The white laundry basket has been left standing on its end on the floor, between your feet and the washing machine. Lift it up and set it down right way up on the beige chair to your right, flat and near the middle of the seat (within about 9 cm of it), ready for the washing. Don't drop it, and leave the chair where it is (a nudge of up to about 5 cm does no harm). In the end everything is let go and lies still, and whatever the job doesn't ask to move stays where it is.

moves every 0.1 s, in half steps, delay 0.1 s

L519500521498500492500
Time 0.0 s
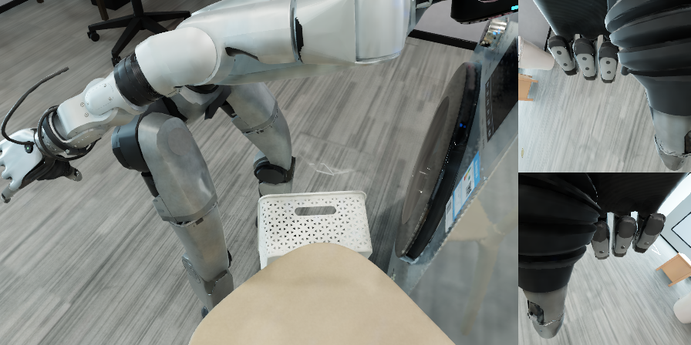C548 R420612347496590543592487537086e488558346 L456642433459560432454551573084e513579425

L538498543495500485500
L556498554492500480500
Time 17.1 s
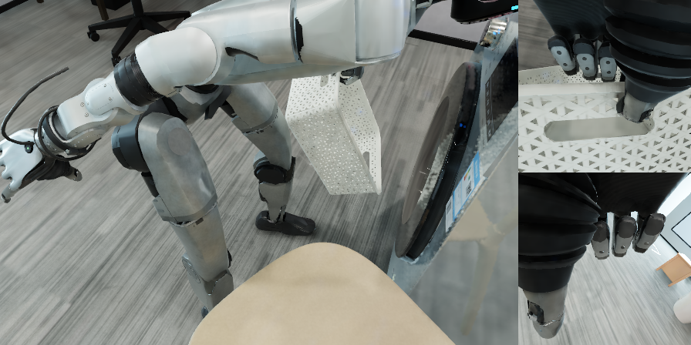C548 R420612347496590543592487537086e488558346 L551631450430571504570570486003e558544452

L494424516479536492500
L499422511475528495500
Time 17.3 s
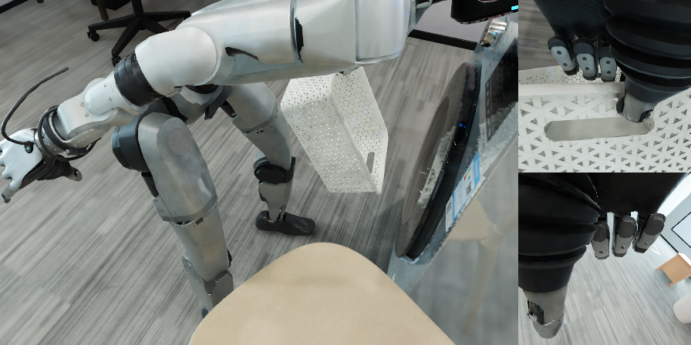C548 R420612347496590543592487537086e488558346 L549624451432573507569567474003e558539450

L502422508476524497500
L509424503475518501500
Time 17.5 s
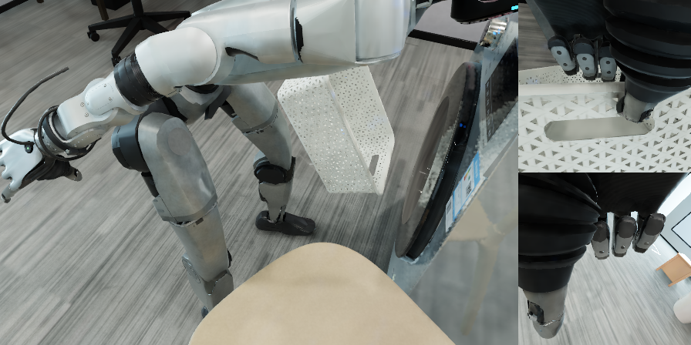C548 R420612347496590543592487537086e488558346 L548618451433574507567565464003e559534447

L513424500476516503500
L518426497475512508500
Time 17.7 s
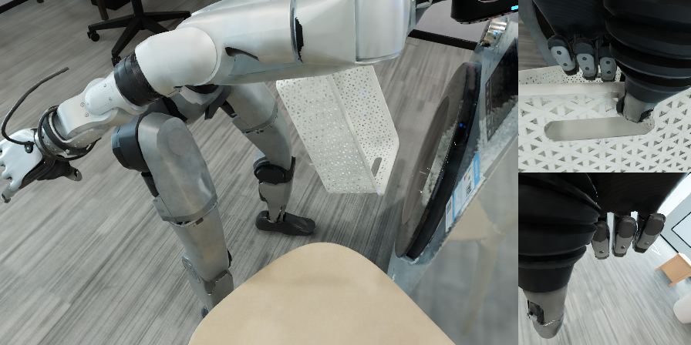C548 R420612347496590543592487537086e488558346 L548611451432573504564562455003e561532445

L521428494474510512500
L522436489475510514500
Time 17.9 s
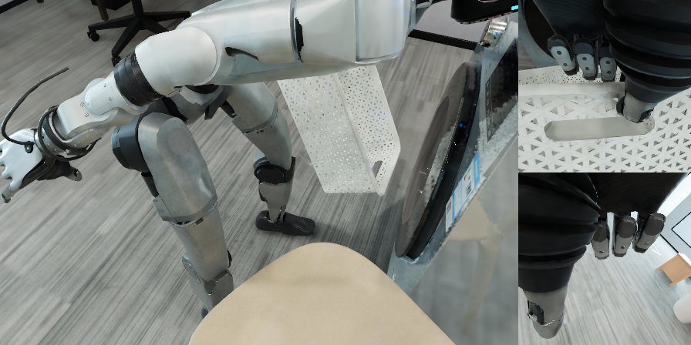C548 R420612347496590543592487537086e488558346 L549605450429571501560561448003e564530443

L521444487476514516500e520496492
L523454487476518516500
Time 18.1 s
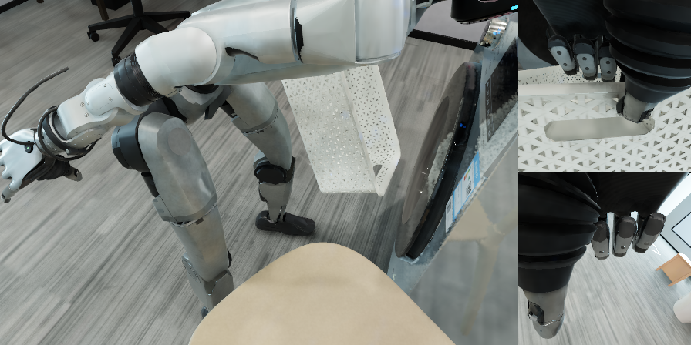C548 R420612347496590543592487537086e488558346 L550601449427568498557560443003e566529442

L524462489478522517500
L524468491479526515500
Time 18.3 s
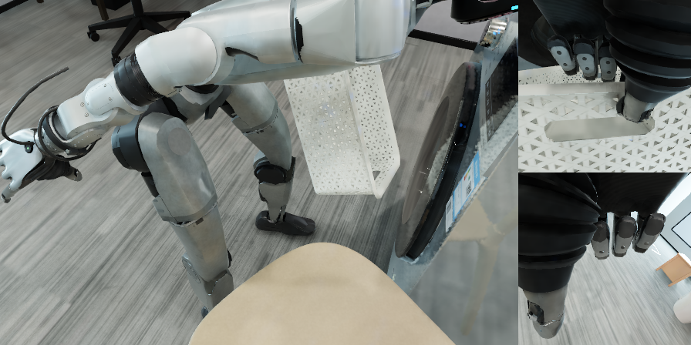C548 R420612347496590543592487537086e488558346 L551597447423564497551558436003e567529442

L524472491481528512500
L530478489481528508500
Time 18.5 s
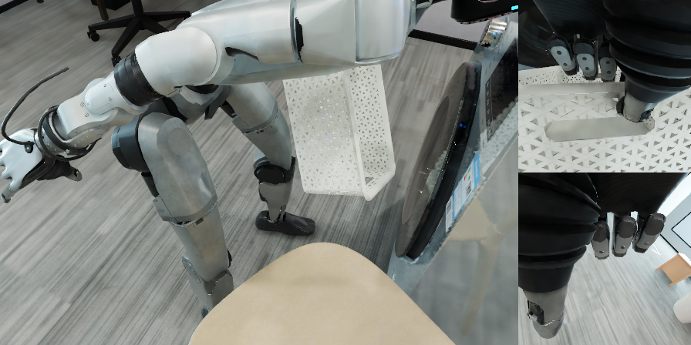C548 R420612347496590543592487537086e488558346 L553594445419558499540555427003e570530441

L532482488481530508500
L534488488483532505500
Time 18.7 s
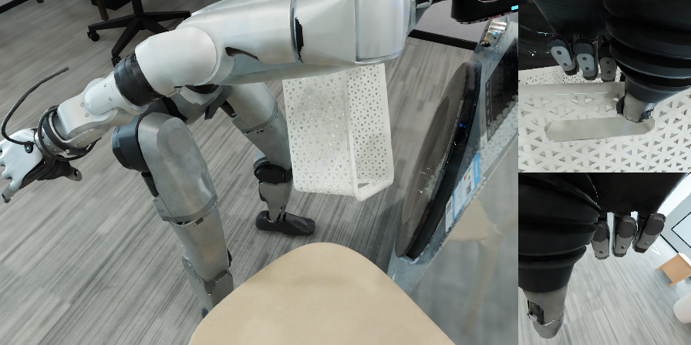C548 R420612347496590543592487537086e488558346 L554592444417555503532551420003e572530441

L535492485482532501500
L535498485481530499500
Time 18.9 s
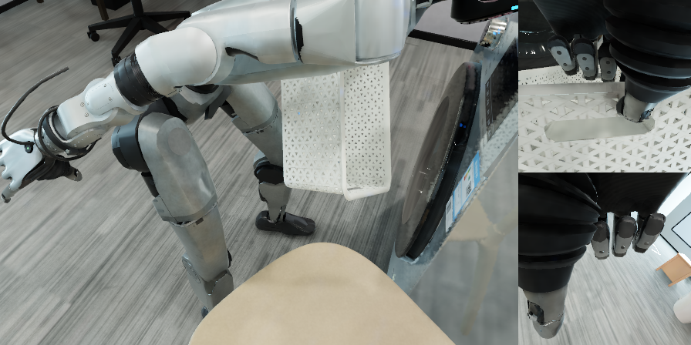C548 R420612347496590543592487537086e488558346 L556591443416554508522548415003e574531441

L537504483479530498500e529510491
L536510481478530496500e531512491
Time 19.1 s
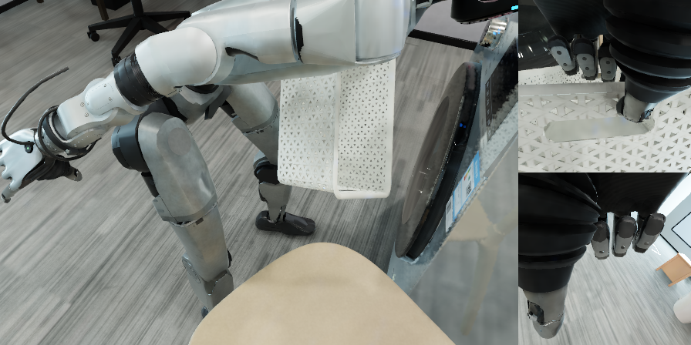C548 R420612347496590543592487537086e488558346 L559591442416553512514543411003e576532440

L535514479477530492500
L535520477474528489500
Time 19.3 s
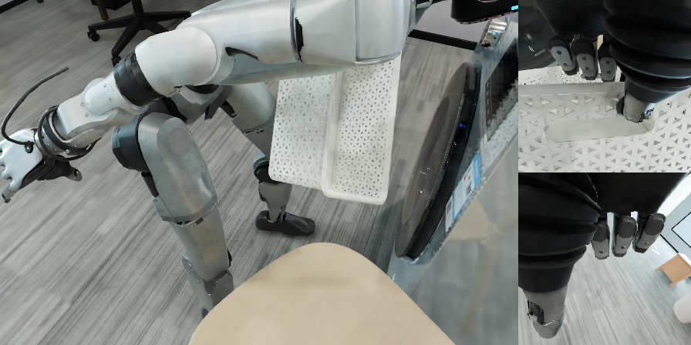C548 R420612347496590543592487537086e488558346 L561592440417553517505538408003e579533439

L532522476472524490500
L524516484481516491500
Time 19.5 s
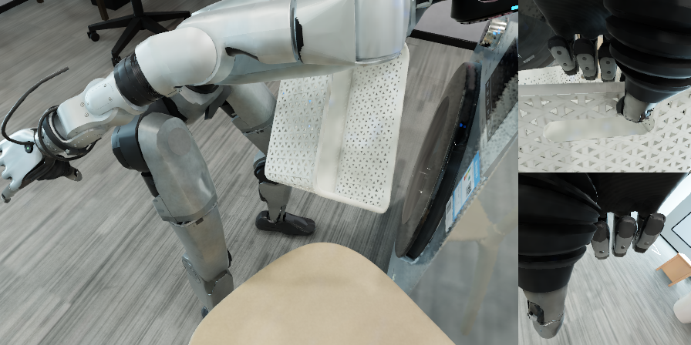C548 R420612347496590543592487537086e488558346 L563593438419556520498530405003e581535440

L521514485482512489500
L518514484481512487500
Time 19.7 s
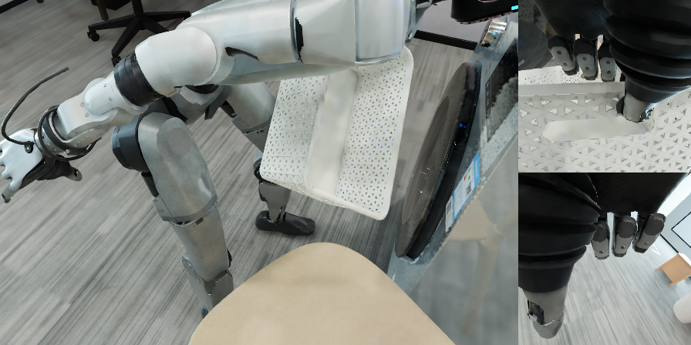C548 R420612347496590543592487537086e488558346 L563595437421557521494526404003e581536440

L516516483479512487500
L514514483476514484500
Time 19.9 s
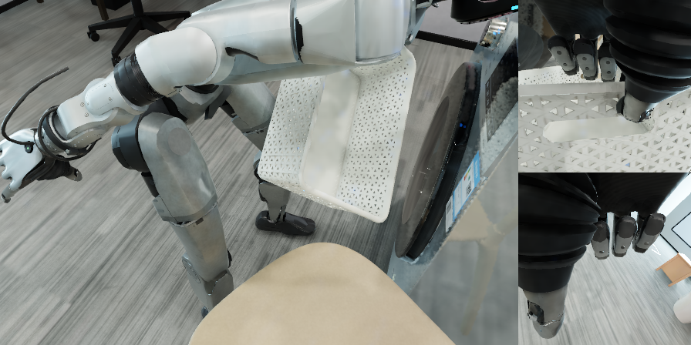C548 R420612347496590543592487537086e488558346 L564596437423560522489522403003e581537441

L510512484475514478500
L508508485473516473500
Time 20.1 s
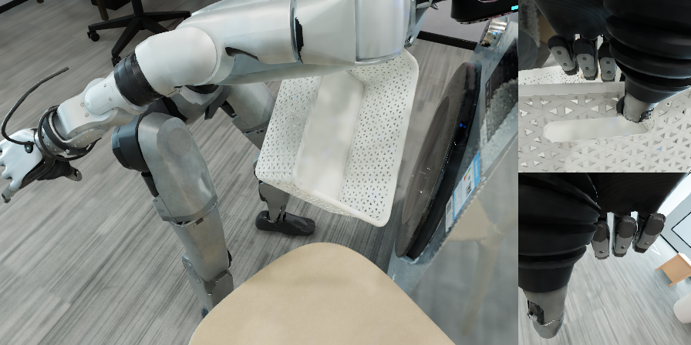C548 R420612347496590543592487537086e488558346 L564598436426564522485516402003e581538441

L504502486474516470500
L502496491480516468500
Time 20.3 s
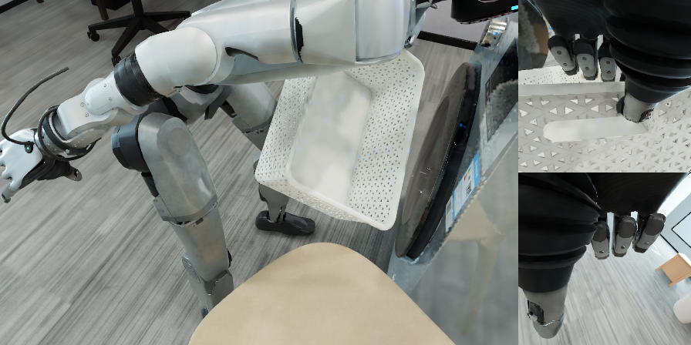C548 R420612347496590543592487537086e488558346 L564598435433571521481510402003e578537442

L500492492482516468500
L502494493485508479500
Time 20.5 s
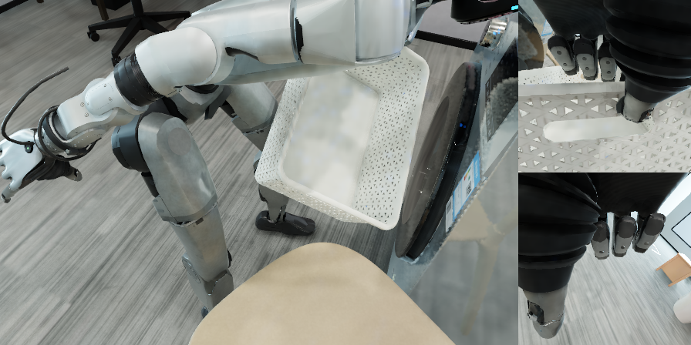C548 R420612347496590543592487537086e488558346 L563598435440578521477508403003e575535443

L504496493491504490500e481498508
L508498493493498496500
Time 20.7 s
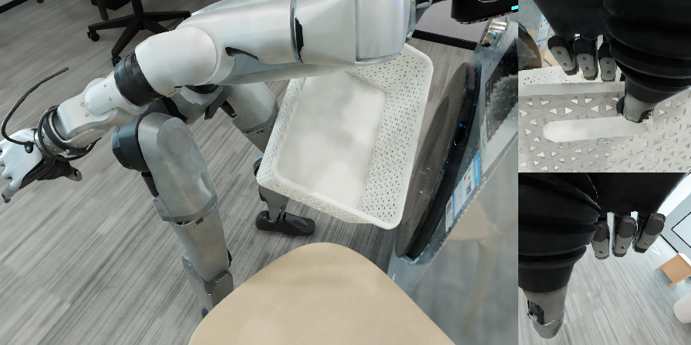C548 R420612347496590543592487537086e488558346 L563598435446581521474507404003e572533443

L508496493495498497500
L510496493495498497500
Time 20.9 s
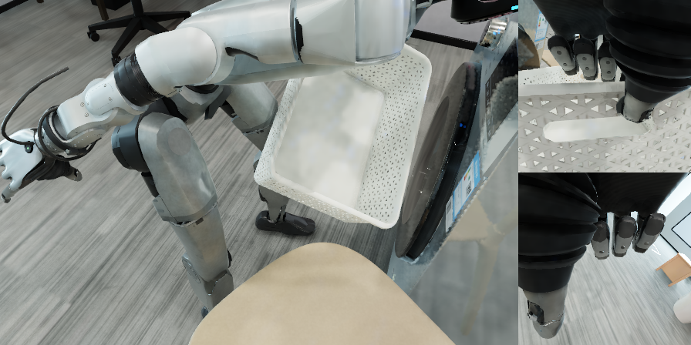C548 R420612347496590543592487537086e488558346 L563598435446581521473506404003e572534444

L512496492495498497500
L510498493497498497500
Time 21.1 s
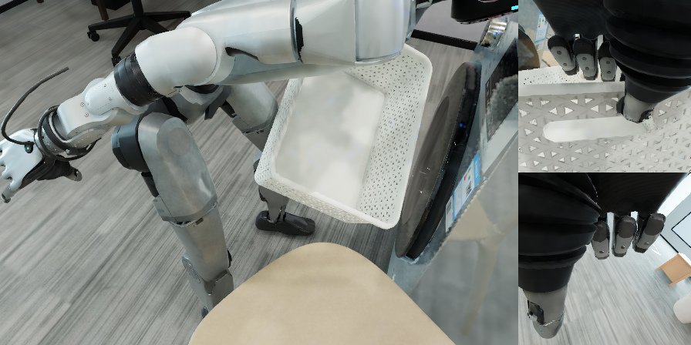C548 R420612347496590543592487537086e488558346 L563598435446582520473506404003e571534444

L507498496
L506500498
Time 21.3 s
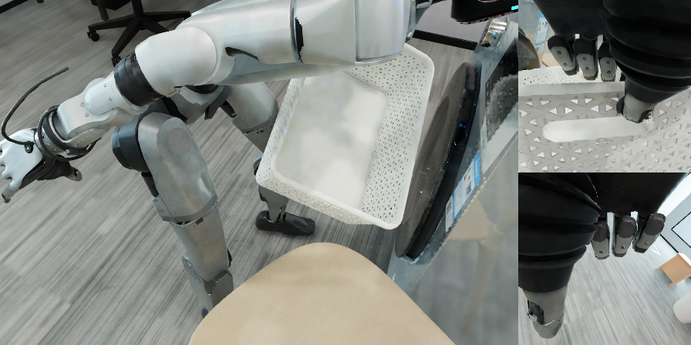C548 R420612347496590543592487537086e488558346 L563598434446582519473505404003e572534444

L504500499
hold
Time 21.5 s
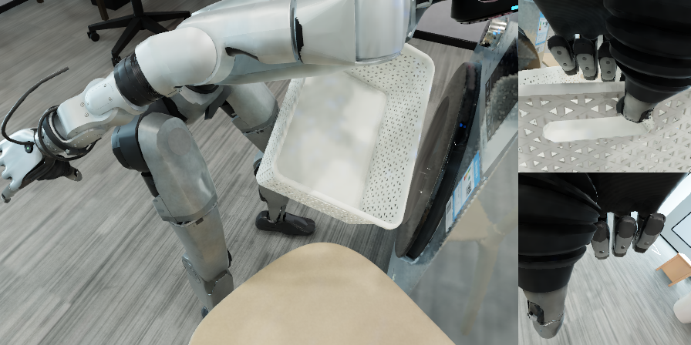C548 R420612347496590543592487537086e488558346 L563598434446582519473505404003e572534444

hold
hold
